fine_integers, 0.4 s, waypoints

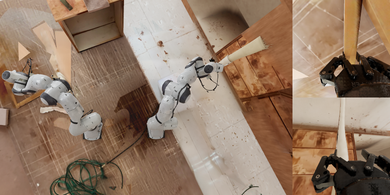R 551 -863 274, 38 -60 -70, 84 54 0, 88. L 380 899 52, 1 0 -100, -99 11 -1, 42. Camera -7 0 1842, 15 -12 -98, -1 -99 12
55063,-86292,27373,11561,21104,-4841,8775,37984,89948,5171,-20920,23316,-161,4165

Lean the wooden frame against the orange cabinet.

53170,-73077,31555,7086,23284,-1627,8760,40363,78457,11976,-20586,24324,-2160,108
